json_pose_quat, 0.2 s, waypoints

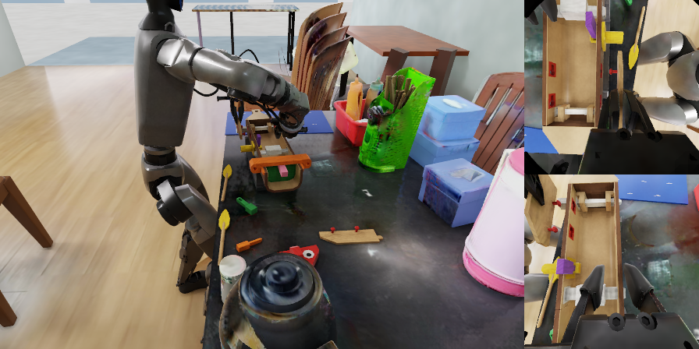R 261 -134 113, 12 66 -74, 97 -23 -5, 27. L 173 -1 122, -12 -47 -88, -98 21 3, 6. Camera -124 -886 519, 33 78 -54, 92 -39 0
{"right": {"position": [0.261, -0.134, 0.113], "rotation": [0.241, -0.738, -0.572, -0.265], "gripper": 0.027}, "left": {"position": [0.173, -0.001, 0.122], "rotation": [0.202, 0.612, -0.750, 0.148], "gripper": 0.006}}

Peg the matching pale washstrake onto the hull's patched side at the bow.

{"right": {"position": [0.261, -0.136, 0.112], "rotation": [0.241, -0.738, -0.573, -0.263], "gripper": 0.026}, "left": {"position": [0.176, -0.003, 0.123], "rotation": [0.199, 0.610, -0.751, 0.154], "gripper": 0.000}}
